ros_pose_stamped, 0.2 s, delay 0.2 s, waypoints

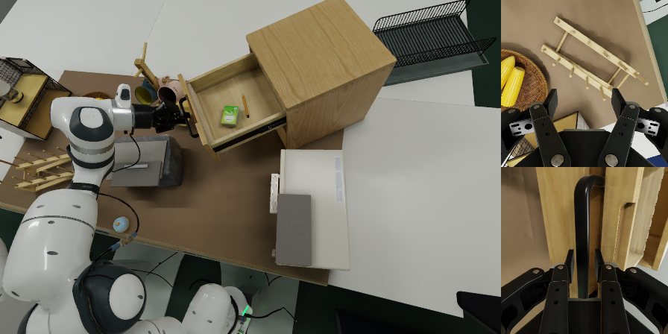R 604 -184 271, 42 -65 -64, 35 -53 77, 28. L 398 504 302, 0 -1 -100, -88 47 0, 70. Camera 255 -583 921, 30 20 -93, 20 -97 -15
right_pose: {position: {x: 0.6045, y: -0.1840, z: 0.2708}, orientation: {x: 0.866, y: 0.260, z: 0.120, w: 0.409}}
right_gripper: {position: 0.0278}
left_pose: {position: {x: 0.3978, y: 0.5039, z: 0.3019}, orientation: {x: 0.515, y: -0.857, z: 0.003, w: 0.001}}
left_gripper: {position: 0.0704}

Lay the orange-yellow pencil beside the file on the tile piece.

right_pose: {position: {x: 0.5915, y: -0.1530, z: 0.3061}, orientation: {x: 0.867, y: 0.264, z: 0.123, w: 0.403}}
right_gripper: {position: 0.0258}
left_pose: {position: {x: 0.3971, y: 0.5037, z: 0.3014}, orientation: {x: 0.517, y: -0.856, z: 0.001, w: 0.002}}
left_gripper: {position: 0.0701}
